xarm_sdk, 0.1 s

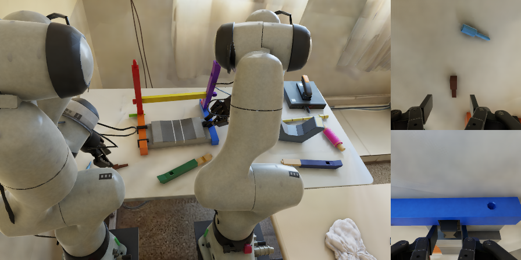R 508 -222 46, -5 71 -70, -100 -7 0, 38. L 319 183 70, 9 -37 -93, 97 24 0, 58. Camera -317 -1 922, 66 -13 -74, -12 -99 7
right.set_servo_cartesian([507.7, -221.6, 45.9, -180.0, 45.3, -86.2])
right.set_gripper_position(366)
left.set_servo_cartesian([318.9, 182.9, 69.9, -180.0, 22.3, 103.9])
left.set_gripper_position(558)

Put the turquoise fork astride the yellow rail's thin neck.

right.set_servo_cartesian([506.8, -219.6, 46.9, -180.0, 45.5, -86.1])
right.set_gripper_position(361)
left.set_servo_cartesian([318.9, 182.7, 70.0, -180.0, 22.3, 103.9])
left.set_gripper_position(562)
